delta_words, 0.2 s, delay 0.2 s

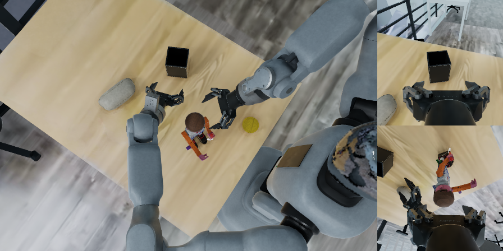R 44 1013 267, -57 81 -13, 23 1 -97, 88. L -88 1184 431, 24 64 73, 96 -3 -29, 101. Camera 1356, -1 97 22, 100 1 0

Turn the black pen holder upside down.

R down 1 tipaway 0 open 1 L right 11 down 10 away 46 tipnear 4 ccw 7 tipleft 2 open 1
